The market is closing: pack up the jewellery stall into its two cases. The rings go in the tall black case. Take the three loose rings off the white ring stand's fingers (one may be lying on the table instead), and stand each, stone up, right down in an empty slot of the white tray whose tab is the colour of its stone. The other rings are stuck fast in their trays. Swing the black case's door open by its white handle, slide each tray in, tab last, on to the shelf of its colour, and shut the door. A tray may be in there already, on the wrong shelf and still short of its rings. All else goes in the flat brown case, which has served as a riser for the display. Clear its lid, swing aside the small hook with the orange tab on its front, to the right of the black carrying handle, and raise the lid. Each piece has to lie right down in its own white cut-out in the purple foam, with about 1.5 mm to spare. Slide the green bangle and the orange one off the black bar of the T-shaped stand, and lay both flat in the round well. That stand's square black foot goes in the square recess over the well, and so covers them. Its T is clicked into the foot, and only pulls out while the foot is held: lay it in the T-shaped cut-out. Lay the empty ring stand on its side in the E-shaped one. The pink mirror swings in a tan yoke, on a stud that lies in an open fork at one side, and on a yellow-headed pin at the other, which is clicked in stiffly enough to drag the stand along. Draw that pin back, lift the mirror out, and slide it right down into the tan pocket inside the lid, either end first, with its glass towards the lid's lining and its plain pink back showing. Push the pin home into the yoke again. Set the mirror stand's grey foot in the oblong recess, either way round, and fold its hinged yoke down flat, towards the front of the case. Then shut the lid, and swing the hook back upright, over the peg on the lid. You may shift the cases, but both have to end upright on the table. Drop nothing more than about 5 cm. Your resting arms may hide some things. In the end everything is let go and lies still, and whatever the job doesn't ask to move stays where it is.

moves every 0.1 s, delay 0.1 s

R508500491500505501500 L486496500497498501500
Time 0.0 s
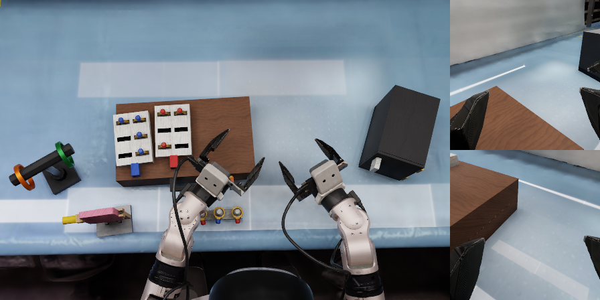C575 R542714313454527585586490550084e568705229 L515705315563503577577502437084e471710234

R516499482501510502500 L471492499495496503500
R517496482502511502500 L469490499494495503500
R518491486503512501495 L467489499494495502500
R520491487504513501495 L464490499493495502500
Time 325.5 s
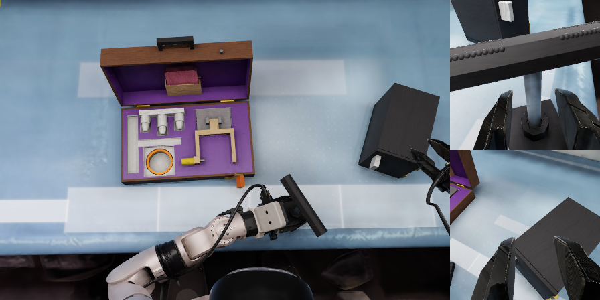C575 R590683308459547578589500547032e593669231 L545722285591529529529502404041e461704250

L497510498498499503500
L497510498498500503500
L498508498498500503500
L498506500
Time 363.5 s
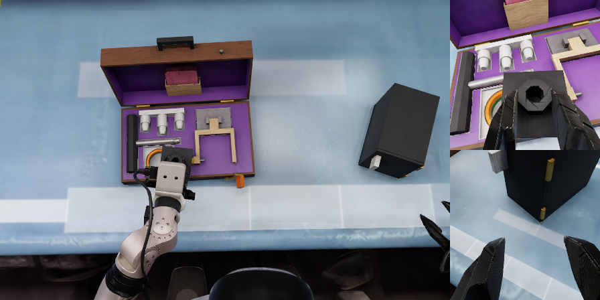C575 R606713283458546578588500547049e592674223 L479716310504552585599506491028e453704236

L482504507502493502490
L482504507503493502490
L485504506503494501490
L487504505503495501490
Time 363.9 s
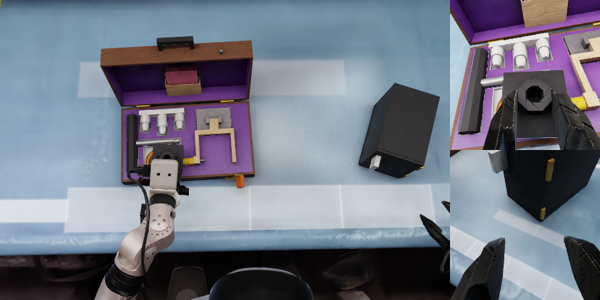C575 R606713283458546578588500547049e592674223 L474718312498551586600508498028e453704235

L489503505502496501490
L493501503
L494501503502498501490
L494500503502498501490
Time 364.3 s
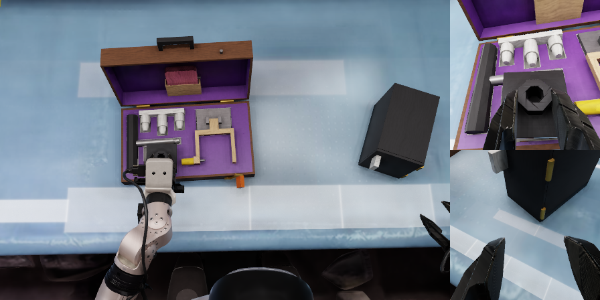C575 R606713283458546578588500547049e592674223 L471720313494551586600508502028e453704234

L492502504502497501490
L493502503502497501490
L495501503
L497499501
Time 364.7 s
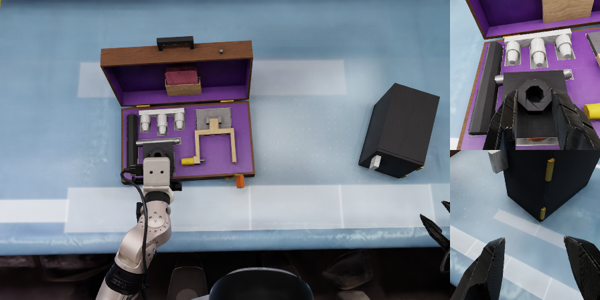C575 R606713283458546578588500547049e592674223 L469721314491550586599509506028e453704234

L499498501
L499497501
L499497501
L499497501
L499497501
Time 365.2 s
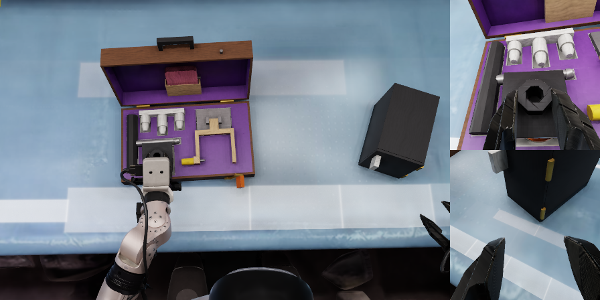C575 R606713283458546578588500547049e592674223 L468722314490549586599509506028e453704234

L500498501
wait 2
L499501499
L499504498
L499507498
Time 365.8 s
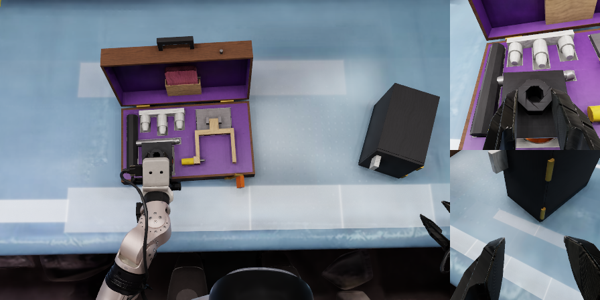C575 R606713283458546578588500547049e592674223 L468722314490549587599509506028e453704234

L500508499
L499507500
L500504500
L502503498
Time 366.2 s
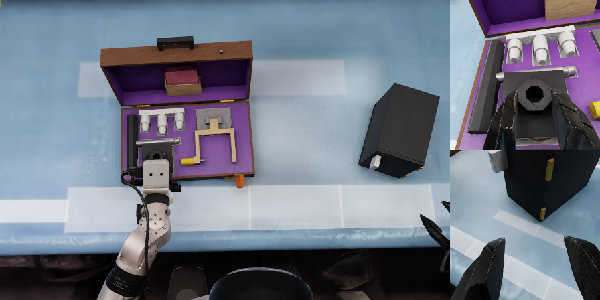C575 R606713283458546578588500547049e592674223 L468723314490548587599510506028e453704233

L503503497
L504503496
L505502496
L504502497
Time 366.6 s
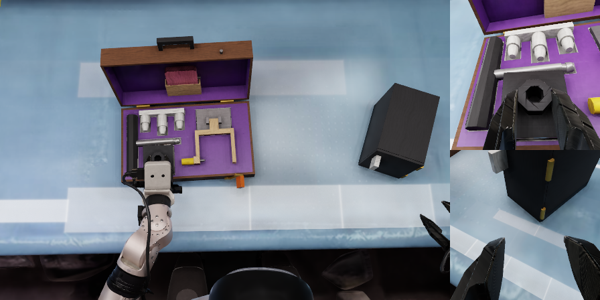C575 R606713283458546578588500547049e592674223 L469724313490548587599510506028e453704232

L503501498
L502502498
L502503499498500498490
L501504499497500497490
L501505499496500496490
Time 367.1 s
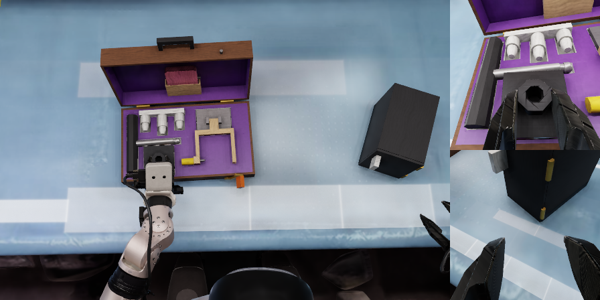C575 R606713283458546578588500547049e592674223 L469724313489548587599510507028e453704232

L501505500496501496490
L500505500496500496490
L500505500496500496490
L500505499496500496490
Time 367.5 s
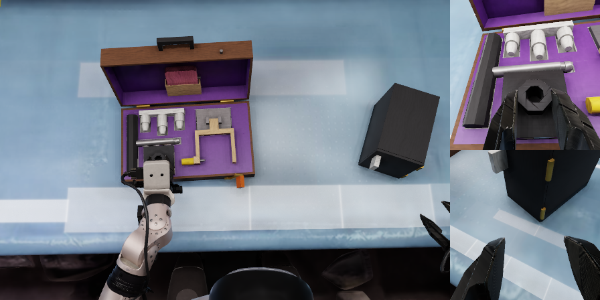C575 R606713283458546578588500547049e592674223 L469724313491551586600507507028e453704233

L500505499496500496490
L499506500496500497490
L499506500495500497490
L498505501496500497490
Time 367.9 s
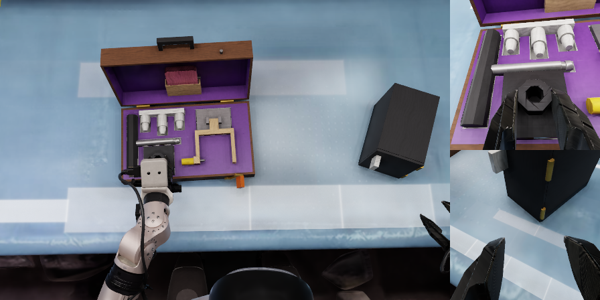C575 R606713283458546578588500547049e592674223 L469725313493554584600503507028e453704233

L499504500497500497490
L499503500
hold
hold
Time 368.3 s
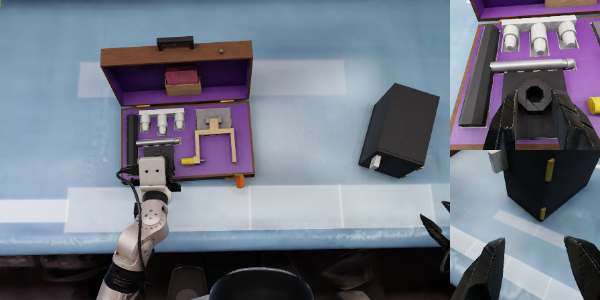C575 R606713283458546578588500547049e592674223 L468726313494556583600501506028e453704234

hold
hold
hold
hold
